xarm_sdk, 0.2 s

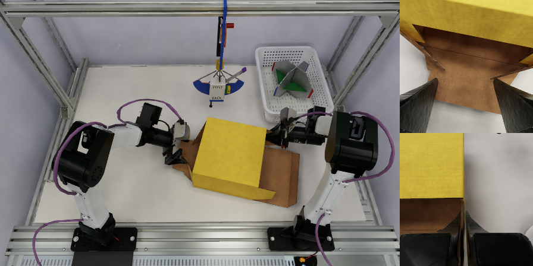R 348 -222 69, 24 96 -17, 97 -24 -2, 2. L 302 58 48, -1 -86 -50, -100 1 0, 83. Camera -167 1 954, 51 1 -86, 0 -100 -1
right.set_servo_cartesian([347.5, -221.8, 69.5, -173.4, -80.1, 69.4])
right.set_gripper_position(24)
left.set_servo_cartesian([302.4, 57.6, 47.7, 180.0, -59.8, -90.6])
left.set_gripper_position(839)

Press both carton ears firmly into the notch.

right.set_servo_cartesian([347.1, -220.9, 65.5, -173.5, -79.2, 69.8])
right.set_gripper_position(0)
left.set_servo_cartesian([300.1, 51.6, 40.7, 178.5, -59.8, -90.3])
left.set_gripper_position(847)
